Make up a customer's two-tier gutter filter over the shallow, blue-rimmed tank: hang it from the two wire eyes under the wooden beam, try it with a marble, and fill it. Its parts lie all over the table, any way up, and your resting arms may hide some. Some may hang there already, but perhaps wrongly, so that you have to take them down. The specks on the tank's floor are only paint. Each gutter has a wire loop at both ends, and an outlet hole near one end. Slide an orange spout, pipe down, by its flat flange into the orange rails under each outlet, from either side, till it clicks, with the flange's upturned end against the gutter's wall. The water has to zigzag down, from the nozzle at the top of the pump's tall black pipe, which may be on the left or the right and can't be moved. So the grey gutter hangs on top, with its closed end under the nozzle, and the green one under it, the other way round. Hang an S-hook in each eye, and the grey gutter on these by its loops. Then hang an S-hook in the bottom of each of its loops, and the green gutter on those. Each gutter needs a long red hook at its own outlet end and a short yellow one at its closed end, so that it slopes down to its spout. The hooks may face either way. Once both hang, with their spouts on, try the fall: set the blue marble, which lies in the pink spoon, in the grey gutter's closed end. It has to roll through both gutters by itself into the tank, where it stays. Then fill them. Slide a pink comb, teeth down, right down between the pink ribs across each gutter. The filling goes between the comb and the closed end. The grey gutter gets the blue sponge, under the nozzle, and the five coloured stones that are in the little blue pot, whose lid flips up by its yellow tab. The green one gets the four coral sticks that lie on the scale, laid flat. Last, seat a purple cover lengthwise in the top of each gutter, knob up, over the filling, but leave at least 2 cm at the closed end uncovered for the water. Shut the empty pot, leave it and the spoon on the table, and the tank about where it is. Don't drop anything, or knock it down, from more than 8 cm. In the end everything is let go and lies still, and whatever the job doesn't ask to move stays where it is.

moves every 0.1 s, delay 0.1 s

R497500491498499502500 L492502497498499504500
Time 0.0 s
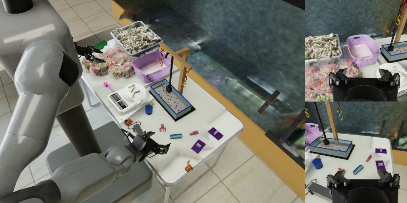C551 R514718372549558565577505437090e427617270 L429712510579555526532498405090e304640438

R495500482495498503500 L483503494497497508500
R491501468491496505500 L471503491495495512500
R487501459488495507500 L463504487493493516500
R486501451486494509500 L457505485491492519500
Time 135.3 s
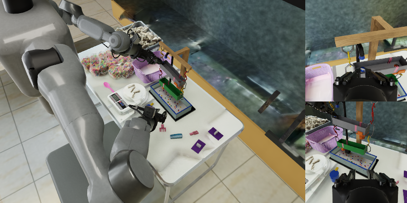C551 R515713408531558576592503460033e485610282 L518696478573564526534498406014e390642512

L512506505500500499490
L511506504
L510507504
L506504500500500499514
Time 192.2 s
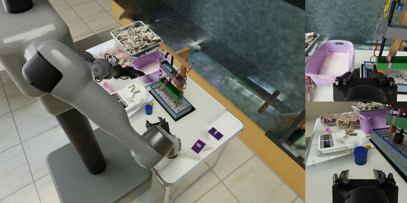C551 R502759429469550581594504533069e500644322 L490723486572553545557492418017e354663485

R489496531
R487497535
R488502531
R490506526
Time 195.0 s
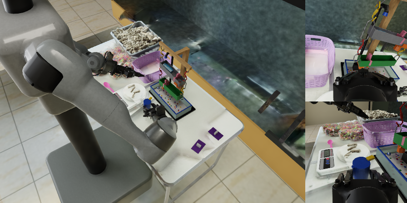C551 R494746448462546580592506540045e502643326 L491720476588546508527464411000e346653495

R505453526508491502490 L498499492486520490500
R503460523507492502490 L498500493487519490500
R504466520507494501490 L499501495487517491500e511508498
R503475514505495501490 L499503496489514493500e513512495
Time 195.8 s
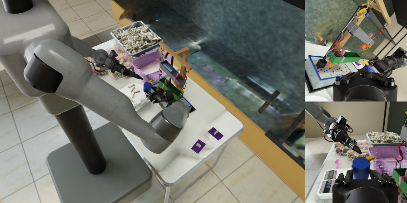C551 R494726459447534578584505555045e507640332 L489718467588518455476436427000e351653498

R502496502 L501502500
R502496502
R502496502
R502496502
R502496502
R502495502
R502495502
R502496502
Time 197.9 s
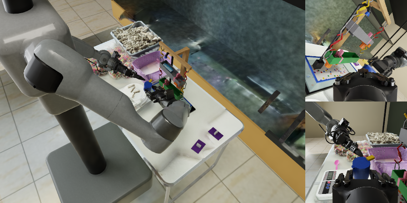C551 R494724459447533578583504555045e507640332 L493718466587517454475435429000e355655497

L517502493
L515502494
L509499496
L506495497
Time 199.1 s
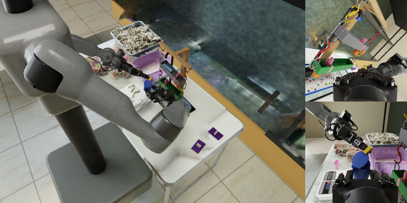C551 R495724460447533578584504555045e507640332 L501709460587517454475434429000e356655498

L492486482e488500495
L492489481
L490492480
L489495480
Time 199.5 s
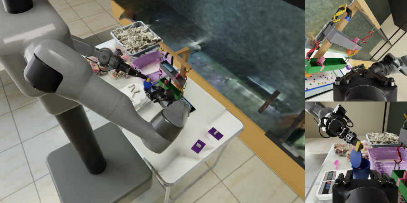C551 R495724460447533578583504555045e507640332 L498705453587517454475434429000e352655496

L488499480
L488502480
L489505483
L490506485
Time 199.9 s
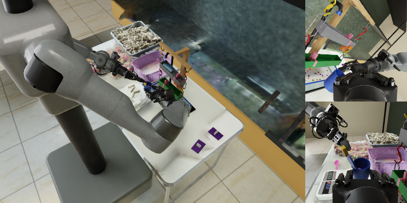C551 R494724460447533578583504555045e507640332 L495704446587517454475434429000e350655495

L494503491
L497500494
L499499498
hold
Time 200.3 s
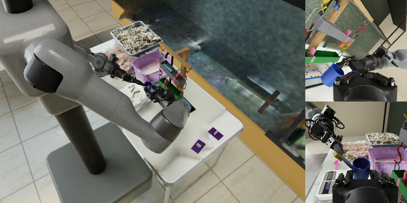C551 R494724460447533578583504555045e507640332 L493706444587517454475434429000e349655494

hold
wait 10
R502496501500504504490
R504493501500508508490
R507488501500514514490
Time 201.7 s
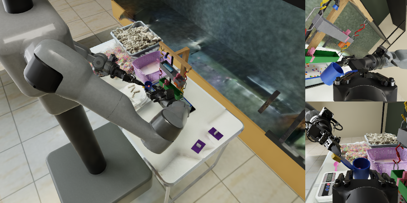C551 R495723460449531580585507552045e507640331 L493706443587517454475434429000e348655494

R508485502499518519490
R508483501499520521490 L498496508
R509478503500521522490 L495495514501501501500
R512474506501522522490 L486496521
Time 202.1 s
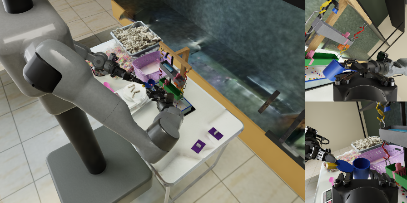C551 R498719460464522591590532528045e503641324 L493703445587515453474434430000e348654495

R512472506501522522490 L479500525
R508477503500520522490 L495508525510494499500
R505482500499520523490 L515515523519489496500
R507481501499520522490 L529522512522488495500
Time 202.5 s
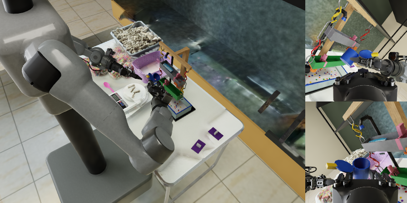C551 R504710463489514598580559500045e499641316 L490706455589521460478443421000e345651497

R505480502500520522490 L537527508524487494500
R506480502500520522490 L539528507523486494500e524535468
R506479503500520523490 L536528509523486495500e526533466
R506478503500520522490 L530525509519488497500
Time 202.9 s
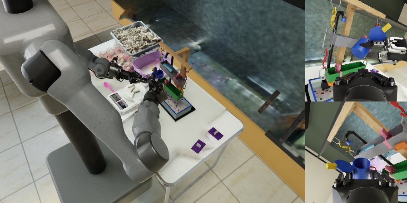C551 R508703463515516598554581478045e496641311 L504716459596522485491476403000e352661488

R506477504500520522490 L525522507515491498500
R504479504500519521490 L519515507511493498500
R503478506501518520490 L513511505508495498500
R502482506501515517490 L506506505505498499500
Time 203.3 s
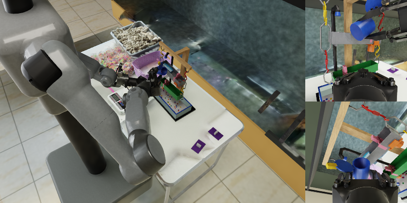C551 R512696463536526589519592465045e493644310 L513723461598520501502496400000e361668480

R501483506501512513490 L503503503
R501487504501509510490 L502500503
R500489505501507508490e489514506 L501500502
R501493503501503504490e490511503 L501499502
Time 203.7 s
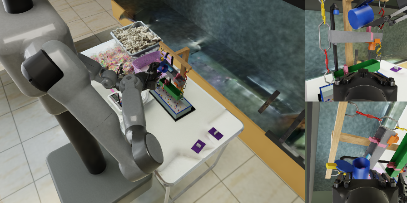C551 R513691465546534582496593464045e492647313 L514724461598520503503498400000e362669479

R499496502 L501499502
L501499502
L501499502
L501499502
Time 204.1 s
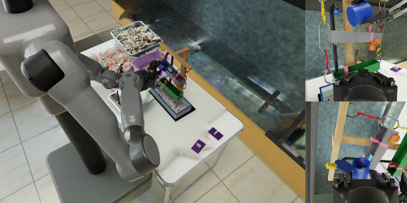C551 R513690465546534582493593465045e490650314 L514724461598520503503499400000e362669479

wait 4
R506500504504500502490
R512500507509501505490
R519503508511502507490
R520504510512501508490
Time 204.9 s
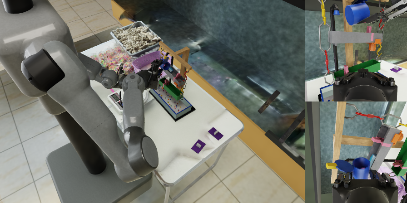C551 R516689468545529585489596473045e488651314 L514724462598520503503499400000e362669479

R521503509512501508490e486513503
R521503508512502508490e486514505
R515503504511502508490
R510502502511501508490
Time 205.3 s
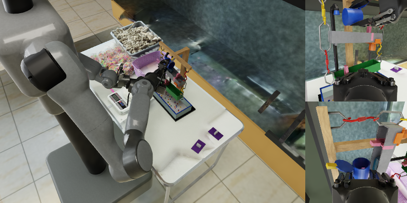C551 R522690471542519589477597490045e483655314 L514724462598520503503499400000e362669479

R506500499511501507490
R504502497510501507490
R502504498508500507490
R503503498507500506490
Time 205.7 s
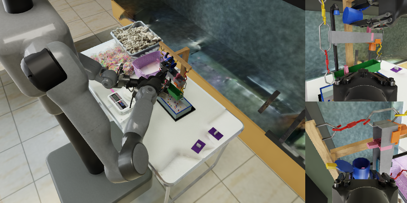C551 R524689472541509591468594505045e480658314 L514724462598520503503499400000e362669479

R502501498506500504490
R501502498505501504490
R501502499505501504490e487509502
R501501499505500504490e486510502
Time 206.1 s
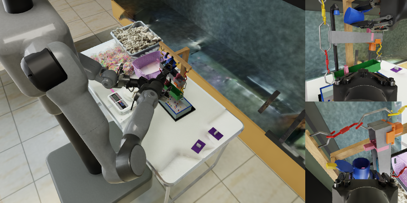C551 R525689471541504591462591514045e477659314 L514724462598520503503499400000e362669479

R502501498505500504490
R502501498505501504490
R501501499505501504490
R500502500506500504490
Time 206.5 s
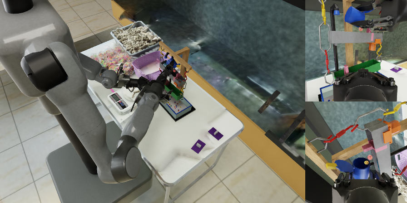C551 R525689470541499591457588520045e473662315 L514724462598520503503499400000e362669479

R501502499506500504490e485510505
R502503498505500504490e483511505
R502502499505500504490
R502502499505501504490
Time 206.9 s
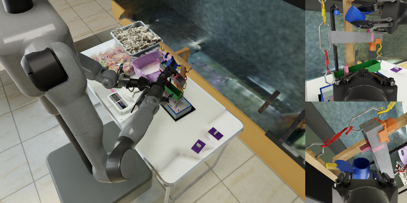C551 R525688470540493591452584527045e469665316 L514724462598520503503499400000e362669479

R502502499505501504490
R500502499505500504490e485509506
R501502499505500504490e482510507
R502502498506501505490
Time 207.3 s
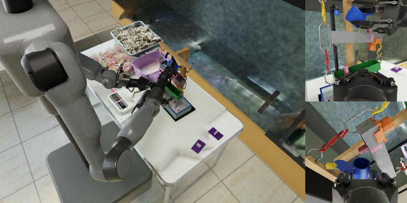C551 R526688469541488590448579534045e466667318 L514724462598520503503499400000e362669479

R501503498506500505490
R502503498507500505490
R502503498507500506490e484509511
R502502499507500506490e481510512
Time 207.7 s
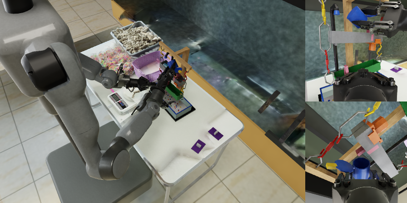C551 R526688468542483589443571541045e462669320 L514724462598520503503499400000e362669479

R502502499507501505490
R502503499506501505490
R501503500503500503490
hold
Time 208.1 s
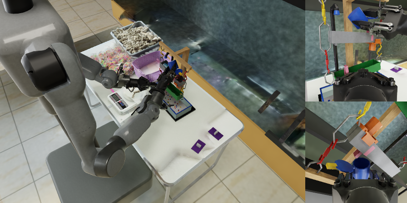C551 R527689468543478587438564547045e457672323 L514724462598520503503499400000e362669479

R499500502496500497490e496501499
R498499504491500494490e496499496
R497498504487500491490
R496498505485500490490
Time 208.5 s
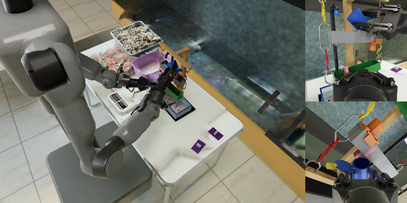C551 R527689469542483589442571541045e456672323 L514724462598520503503499400000e362669479

R496498504485500489490
R494498505485499488490
R494500505484499489490
R495499506484499489490
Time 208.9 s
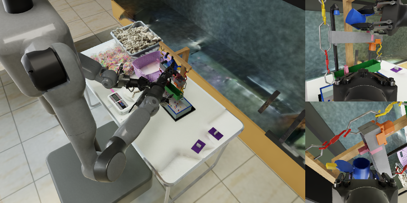C551 R526690470541497591454586523045e459669319 L514724462598520503503499400000e362669479

R496496506484499488490
R497497506484499488490
R496496505485499488490
R495496504485500488490
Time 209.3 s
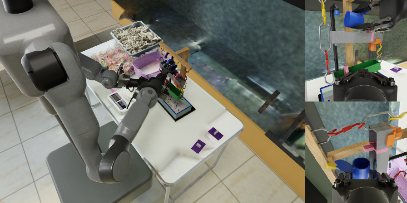C551 R525691471542512590469595501045e464667316 L514724462598520503503499400000e362669479

R486495498485500488490
R477494492485499489490
R473495489485498490490
R475496489486499490490
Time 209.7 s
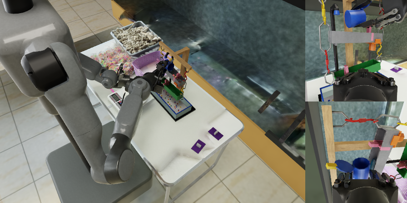C551 R519691468545526585484597479045e468664314 L514724462598520503503499400000e362669479

R481495492490499492490
R485496495494499495490
R494497497497500497490
R497498500
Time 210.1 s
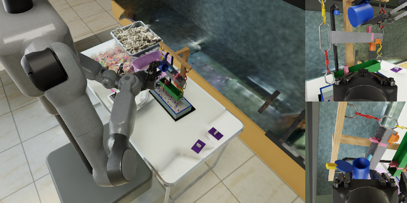C551 R513690465547532582493594467045e471662312 L514724462598520503503499400000e362669479

hold
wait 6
R495505498496496497490 L493495500501505501500
R491511496492491495490 L485490500503510502500
R485519491487485491490 L474480502507517503500
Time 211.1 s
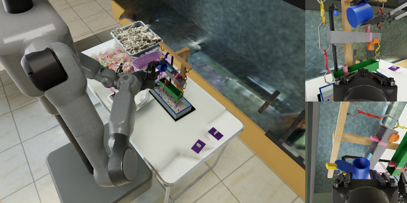C551 R511691464545534583498593463045e473660312 L512724462598521499499500400000e360667482

R483523488483482487490 L468473498509522504500
R481527486481480486490 L463468500510525504500
R480527486481479486490 L462466497510527504500
R480527486480479485490 L460467499511527504500
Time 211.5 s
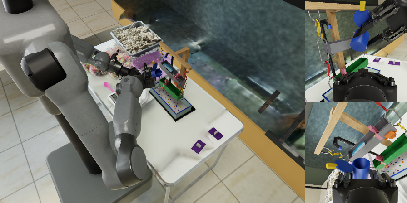C551 R503701460530548583525580445045e481653309 L498715461591530471467511406000e351652498

R480527486481479485490 L461467499511527504500
R480524488482480487490 L463470499510525504500e489464521
R481525488482481487490 L465471500509524504500e492470516
R483519492485483489490e517495514 L471476500508520503500
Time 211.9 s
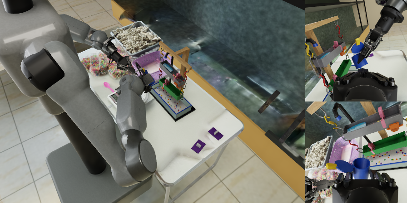C551 R495712454518565574556555438045e488649310 L480704461572542445434519428000e346635510

R484516495488486491490e514497515 L478479502507516502500
R491511497492490493490 L484485498505512502500
R492509498494493496490 L489488499504509501500
R496505498497496498490 L494493499502505500500
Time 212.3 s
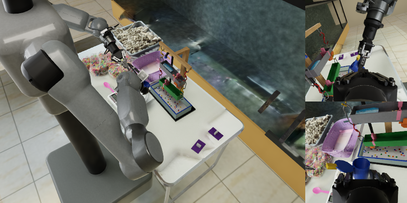C551 R490718451513574566573538443045e492648315 L471697461558550435419522445000e345628514

L499497500
hold
hold
hold
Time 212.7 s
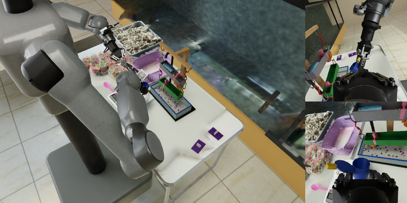C551 R489718451513575565574536444045e493648316 L470696461556550434418522447000e345628514

L504500492
L508500485501500501500
L511500479
L512501479
L512503483
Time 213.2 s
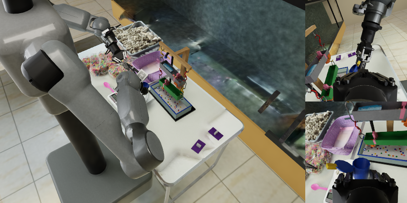C551 R489719451513575565574536444045e493648316 L473697456556552435418522447000e348630514

L513503487
L515497495
L518492500
L520491502
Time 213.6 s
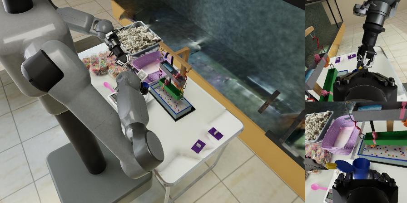C551 R489719451513575565574536444045e493648316 L479697452555552434417522448000e353635513

L522492502
L522496501
L523498501
L523503500
